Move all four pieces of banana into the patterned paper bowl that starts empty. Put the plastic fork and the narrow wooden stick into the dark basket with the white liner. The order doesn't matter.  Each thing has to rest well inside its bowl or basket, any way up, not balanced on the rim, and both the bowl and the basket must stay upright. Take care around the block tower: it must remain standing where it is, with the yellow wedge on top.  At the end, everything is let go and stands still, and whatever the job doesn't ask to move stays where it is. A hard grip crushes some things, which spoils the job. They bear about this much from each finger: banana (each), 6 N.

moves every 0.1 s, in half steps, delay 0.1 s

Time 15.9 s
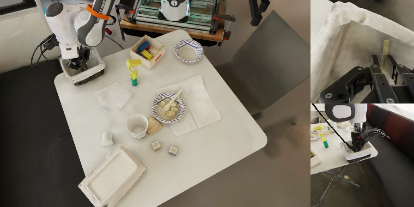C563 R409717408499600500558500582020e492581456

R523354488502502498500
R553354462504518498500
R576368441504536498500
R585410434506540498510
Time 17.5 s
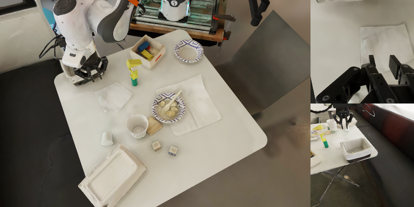C563 R439689372501600497590500544030e509572456

R549494465510530503500
R559494462510534503500
R546494471510528503500
R554496476508528503500
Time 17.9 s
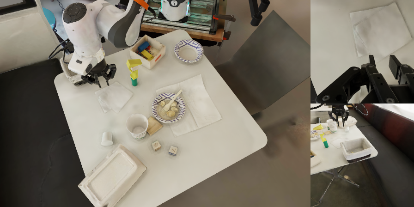C563 R447688365502600497595499531030e513573454

R560498480508532503500
R570498479508536503500
R555498486508528503500
R561500494508528503500
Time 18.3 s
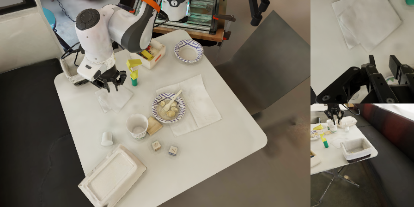C563 R458688359502600497599499517030e516574453

R566502501508530503500
R578506504508536503500
R563506511508528503500
R569506519508528505500
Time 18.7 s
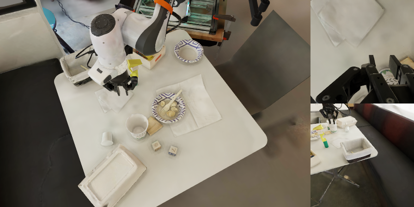C563 R470689355502600498600498502030e521574452

R570506527506532504500
R580508532504536504500
R564502533504528504500
R569500539504528504500
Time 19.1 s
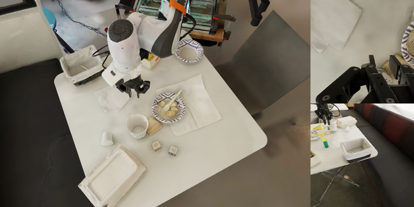C563 R481692355502600500599498488030e526573452

R571500545504530504500
R580502552502534504500
R563500549502526504500
R564500553502528504500
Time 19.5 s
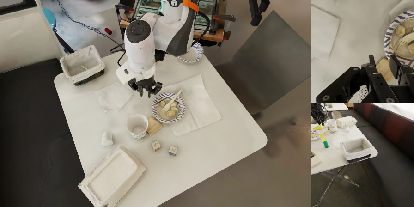C563 R491693357502600500597498475030e529571454

R566502555504530504500
R576504558504534504500
R560500551504526504500
R564502551502526504500
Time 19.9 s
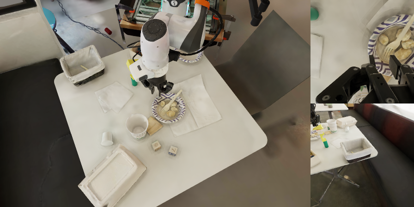C563 R502695360502600500592498462030e533569457

R566502553502530504500
R570504555502532504500
R558500550502526504500
R551498548502522504500
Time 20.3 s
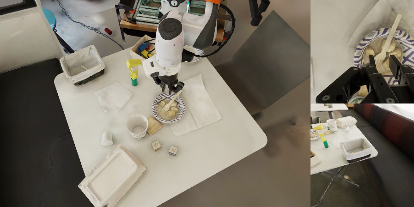C563 R514697364503600500586498449030e536567460

R541498545504520504500
R535496543504520504500
R529496540502518506500
R523494536502514506500
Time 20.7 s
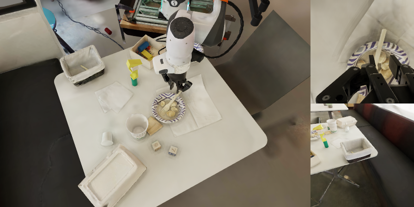C563 R521699366503600500581498441030e539566462

R519494536502512504500
R516494533502510504500
R512494531502510504500
R512494531502508504500
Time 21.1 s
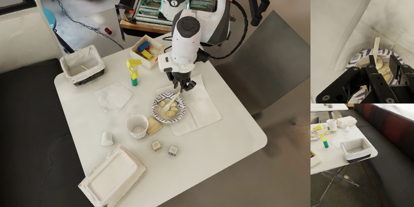C563 R525700368502600500578498437030e540566463

R512492531502508504500
R508492529502506504500
R504490528502504504500
R498490526
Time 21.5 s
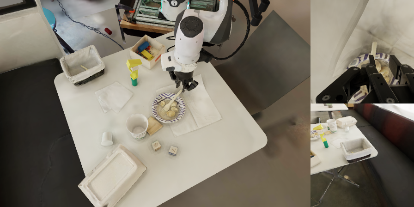C563 R528700369502600500576498435030e541565464

R496490526
R494490526
R494490524
R496490522
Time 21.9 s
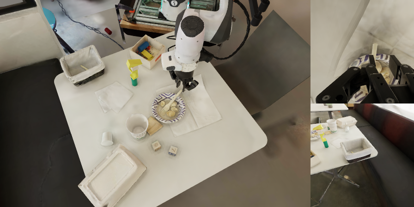C563 R528700370501600500575499434030e540565464

R499492516
R499494508
hold
hold
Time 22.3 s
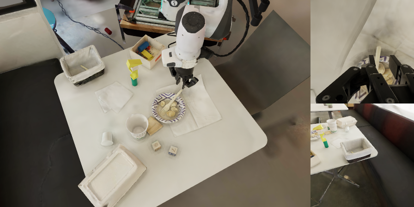C563 R527698372501600501575500434030e540563467

R498504496
R498504496
R498504496
R498504496
R498504496
R498504496
R498504496
R498504496
R501526492
R501542488500502500500
R503552486
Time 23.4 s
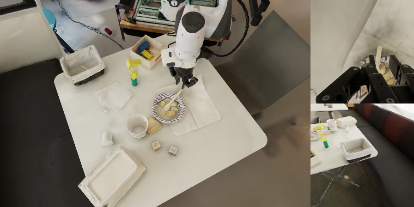C563 R527699372500600500575500434030e540564466

R507554486
R507548486
R507540486
R505530486498502494500
